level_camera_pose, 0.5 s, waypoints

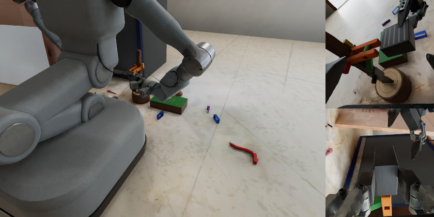R -211 499 1101, -72 0 69, 0 -100 0, 29. L -287 458 1151, 93 36 -5, -26 56 -78, 101. Camera 755, 0 56 83, 100 0 0
R447625525428500569500400500029 L428615538593536495474556422101

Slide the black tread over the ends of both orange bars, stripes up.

R447625528428499569501400499000
